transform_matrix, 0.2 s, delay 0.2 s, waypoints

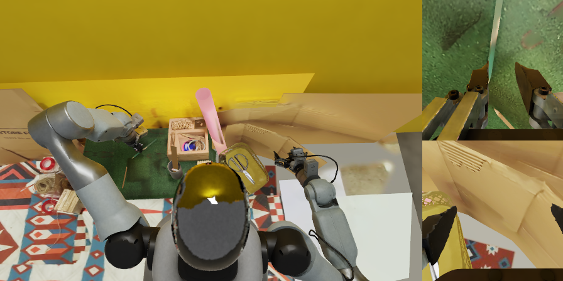R 416 -335 148, 77 21 -60, 27 -96 1, 92. L 421 356 52, 0 0 -100, -61 -79 0, 26. Camera -2 6 1232, 38 0 -92, 3 -100 2
right matrix: 0.572 0.270 0.774 0.416 0.167 -0.963 0.212 -0.335 0.803 0.008 -0.596 0.148; gripper: 0.092
left matrix: 0.790 -0.613 0.000 0.421 -0.613 -0.790 -0.002 0.356 0.001 0.001 -1.000 0.052; gripper: 0.026

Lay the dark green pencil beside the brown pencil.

left matrix: 0.762 -0.647 0.000 0.433 -0.647 -0.762 0.000 0.352 0.000 0.000 -1.000 0.050; gripper: 0.027
